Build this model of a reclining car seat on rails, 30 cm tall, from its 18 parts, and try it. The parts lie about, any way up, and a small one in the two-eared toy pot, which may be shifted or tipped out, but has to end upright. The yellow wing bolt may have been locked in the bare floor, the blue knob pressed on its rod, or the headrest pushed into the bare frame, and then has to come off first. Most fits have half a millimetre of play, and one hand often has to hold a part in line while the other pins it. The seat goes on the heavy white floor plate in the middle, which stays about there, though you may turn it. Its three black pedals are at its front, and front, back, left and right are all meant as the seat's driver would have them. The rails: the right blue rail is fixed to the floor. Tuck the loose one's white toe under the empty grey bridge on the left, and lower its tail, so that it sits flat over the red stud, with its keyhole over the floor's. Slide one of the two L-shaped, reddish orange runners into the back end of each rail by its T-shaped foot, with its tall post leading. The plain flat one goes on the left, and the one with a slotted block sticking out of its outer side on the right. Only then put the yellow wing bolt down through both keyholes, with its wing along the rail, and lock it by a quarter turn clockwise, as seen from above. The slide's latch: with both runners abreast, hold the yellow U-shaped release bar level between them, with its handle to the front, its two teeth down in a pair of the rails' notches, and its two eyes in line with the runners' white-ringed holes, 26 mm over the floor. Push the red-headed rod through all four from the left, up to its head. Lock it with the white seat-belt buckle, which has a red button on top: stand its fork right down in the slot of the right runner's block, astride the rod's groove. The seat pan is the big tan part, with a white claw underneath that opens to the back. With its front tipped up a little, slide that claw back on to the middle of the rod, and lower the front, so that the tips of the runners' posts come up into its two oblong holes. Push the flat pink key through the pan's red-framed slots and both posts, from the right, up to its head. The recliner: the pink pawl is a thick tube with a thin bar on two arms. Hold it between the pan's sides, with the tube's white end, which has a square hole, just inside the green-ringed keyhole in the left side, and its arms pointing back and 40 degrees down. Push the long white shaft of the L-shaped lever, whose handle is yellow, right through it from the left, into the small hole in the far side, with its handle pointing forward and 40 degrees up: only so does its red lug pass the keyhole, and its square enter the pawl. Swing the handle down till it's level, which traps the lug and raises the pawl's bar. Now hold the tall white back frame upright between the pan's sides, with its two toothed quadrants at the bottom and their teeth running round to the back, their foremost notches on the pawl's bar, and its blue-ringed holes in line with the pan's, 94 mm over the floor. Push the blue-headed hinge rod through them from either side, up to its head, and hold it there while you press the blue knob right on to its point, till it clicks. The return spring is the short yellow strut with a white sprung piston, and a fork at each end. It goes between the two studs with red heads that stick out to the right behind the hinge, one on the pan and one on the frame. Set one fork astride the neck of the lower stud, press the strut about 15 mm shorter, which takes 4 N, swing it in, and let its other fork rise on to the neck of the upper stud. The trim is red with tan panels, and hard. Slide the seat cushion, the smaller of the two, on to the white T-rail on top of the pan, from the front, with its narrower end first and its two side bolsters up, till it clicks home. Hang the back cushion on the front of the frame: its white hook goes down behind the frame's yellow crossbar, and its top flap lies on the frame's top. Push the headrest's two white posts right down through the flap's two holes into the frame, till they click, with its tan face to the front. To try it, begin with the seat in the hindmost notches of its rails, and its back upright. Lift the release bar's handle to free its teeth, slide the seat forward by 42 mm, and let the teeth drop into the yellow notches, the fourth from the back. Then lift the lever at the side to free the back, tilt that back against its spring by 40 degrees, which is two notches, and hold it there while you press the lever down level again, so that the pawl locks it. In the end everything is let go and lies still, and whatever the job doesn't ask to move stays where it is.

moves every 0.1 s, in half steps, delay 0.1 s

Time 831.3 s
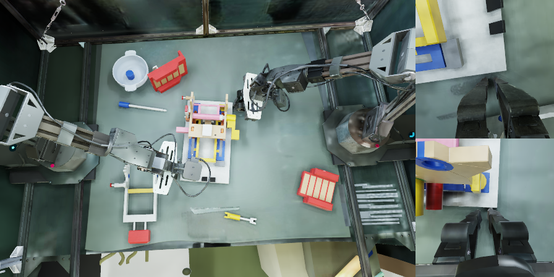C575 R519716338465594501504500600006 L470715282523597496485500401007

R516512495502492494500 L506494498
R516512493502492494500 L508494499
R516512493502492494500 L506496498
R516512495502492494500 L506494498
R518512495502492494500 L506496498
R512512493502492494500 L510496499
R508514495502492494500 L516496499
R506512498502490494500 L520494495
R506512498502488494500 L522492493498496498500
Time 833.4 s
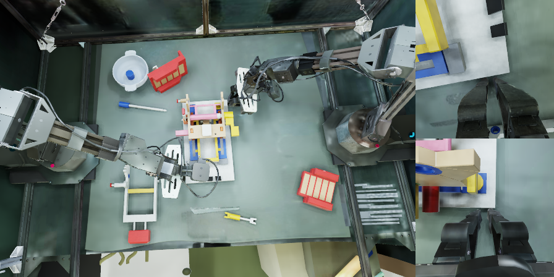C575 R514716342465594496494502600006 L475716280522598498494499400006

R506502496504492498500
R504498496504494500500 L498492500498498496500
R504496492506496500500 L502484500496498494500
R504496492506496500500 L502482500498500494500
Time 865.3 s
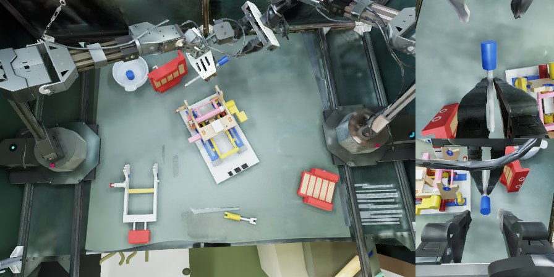C575 R514676368435571472461501592035 L500688362543589517540498408006

R488518495498500504500 L512468499504500492494
R487522491496500504500 L512466499504500492494
R488518493 L512468499502500492494
R488518493496498502500 L512468499502500492494
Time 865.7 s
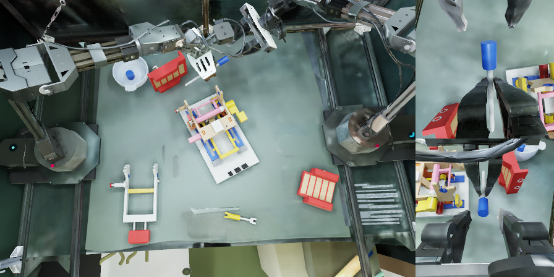C575 R512678368433569472462501593035 L500688362542589517540499408006

R493516492 L512468499504500492494
R495510492 L512470501504500492494
R497508492 L512468501504500492494
R498508494 L512468499502500492494
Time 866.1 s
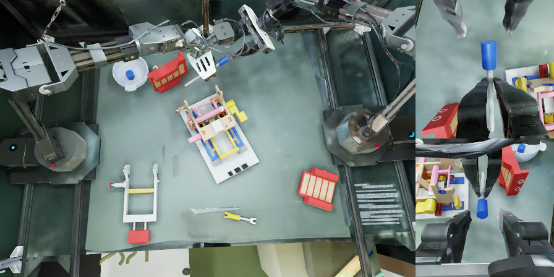C575 R511678368432568471462501592035 L500688362542589517540498408006

R498508494 L512468499502500492494
R498508494 L512468501505500490494
R498508494 L512470501504500492494
R498508494 L512470501504500492494
R498508494 L510470497502500492494
R498508494 L510470499502500492494
R498508494 L510470499502500492494
R498510494 L512468499504500492494
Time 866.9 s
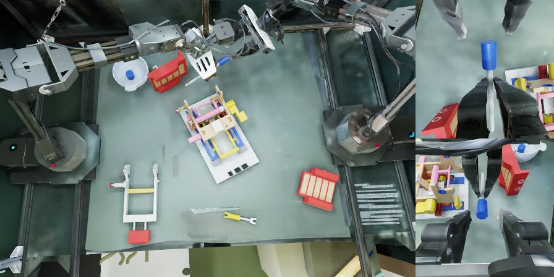C575 R511678368432568471462501592035 L501688362543589517540498408006

R498510494 L510470501504500492494
R498508494 L510470501504500492494
R498504494 L510472499502500492494
R498504494 L510470499502500492494
R498504496 L510470499504500492494
R498504496 L510470499504500492494
R498504494 L510470499504500492494
R498504496 L510470499502500492494
R498506496 L510470499502500494494
R498504496 L508470499504500494494
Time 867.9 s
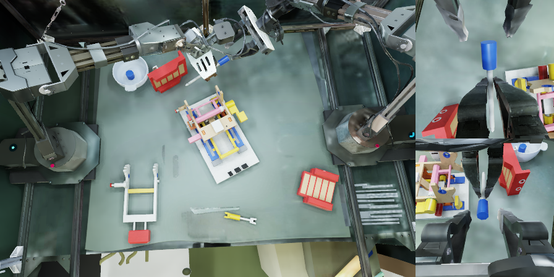C575 R511679367433568471461501592035 L501688362543589517540498408006

R500504496 L510470499504500492494
R500504496 L512470499504500492494
R498504496 L510470499502500492494
R500504498 L510470499502500492494
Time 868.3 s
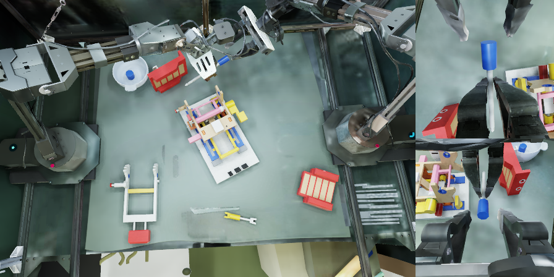C575 R511679367433568471461501592035 L501688362543589517540498408006

R500504498 L510470499502500492494
R500504498 L510470499504500492494
R500504498 L510470501504500492494
R500504498 L510470499504500492494
L508472500502500492494
L510470499502500492494
L508472499502500494494
L508472500504500494494
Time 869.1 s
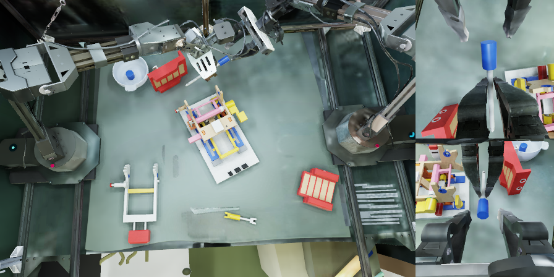C575 R511680367433568471461502592035 L501688362543589517540498408006

L510470501504500492494
L510470499504500492494
L510468499504500492494
L510470499502500492494
L510470499502500492494
L510470499504500492494
L510470501504500492494
L510472499502500492494
R498502498 L510470499502500492494
R494504498 L510470499504500492494
R492510496 L508472499504500494494
R488510495502502500500 L510472499504500494494
